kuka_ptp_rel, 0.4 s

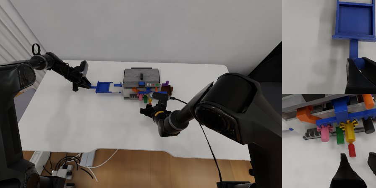R joints 49 130 -47 40 -41 8, 338 -46 82, 70 21 -68, 4 -97 -25, 39. L joints 14 148 -108 -36 63 115, 471 303 65, 5 -50 -86, -100 -10 0, 16. Camera 22 -2 684, 54 2 -84, 3 -100 0

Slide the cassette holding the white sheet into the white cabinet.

R: GRIP(38.0)
L: PTP_REL {A1 -0.93, A2 -0.32, A3 0.67, A4 -0.35, A5 -0.79, A6 -0.44}
L: GRIP(0.0)
